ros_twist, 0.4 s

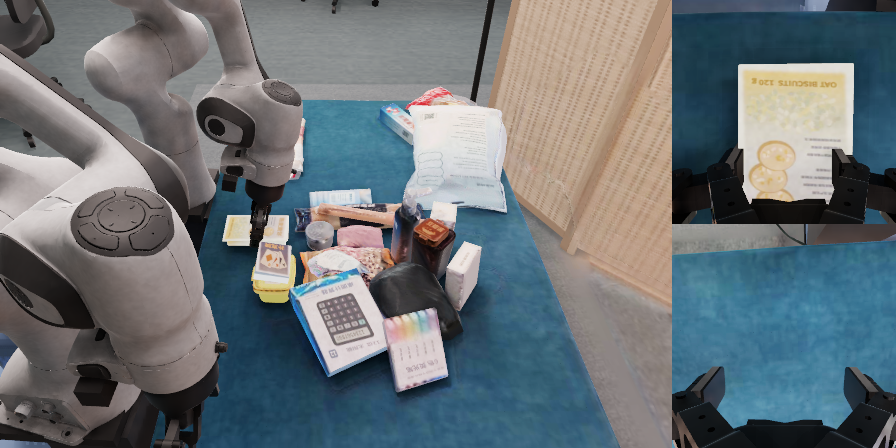R 234 -386 191, 0 0 -100, -2 100 0, 85. L 194 114 30, -22 -2 -97, -8 100 0, 56. Camera 406 -653 770, -4 73 -68, 100 6 0

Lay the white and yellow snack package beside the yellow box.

right_twist: {linear: {x: 0.000, y: 0.000, z: 0.000}, angular: {x: 0.00, y: 0.00, z: 0.00}}
right_gripper: {position: 0.085}
left_twist: {linear: {x: 0.000, y: 0.001, z: -0.001}, angular: {x: 0.00, y: 0.00, z: 0.00}}
left_gripper: {position: 0.016}
